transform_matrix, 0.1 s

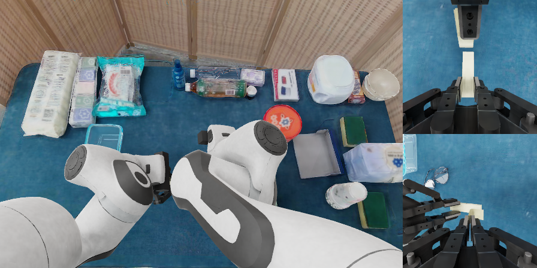R 384 -5 139, -4 39 -92, 10 -91 -39, 3. L 379 63 86, 5 -48 -87, -99 -11 0, 17. Camera 243 -12 844, 36 -1 -93, 3 -100 2
right matrix: 0.994 0.100 -0.044 0.384 0.109 -0.915 0.389 -0.005 -0.001 -0.392 -0.920 0.139; gripper: 0.003
left matrix: 0.093 -0.994 0.053 0.379 -0.870 -0.107 -0.481 0.063 0.484 -0.001 -0.875 0.086; gripper: 0.017

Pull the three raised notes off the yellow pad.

right matrix: 0.994 0.100 -0.045 0.384 0.110 -0.915 0.389 -0.007 -0.002 -0.391 -0.920 0.138; gripper: 0.000
left matrix: 0.093 -0.994 0.053 0.379 -0.870 -0.108 -0.482 0.063 0.485 -0.001 -0.875 0.086; gripper: 0.000
